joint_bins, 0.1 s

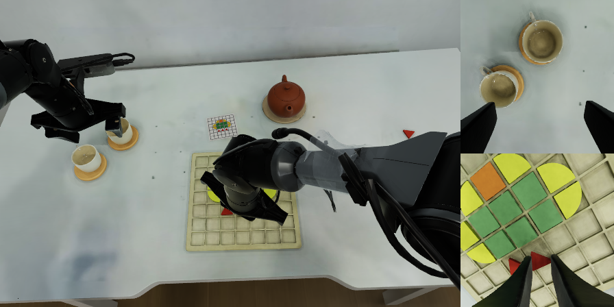R joints 61 120 -79 -11 47 87, 273 7 29, 13 3 -99, -52 -85 -9, 19. L joints 8 108 -83 -2 59 -8, 411 288 120, 17 -2 -98, 6 -100 3, 83. Camera 20 -2 630, 54 4 -84, -3 -100 -7

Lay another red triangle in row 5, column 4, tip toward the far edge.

128 128 128 128 128 128 19 128 128 128 128 128 128 214
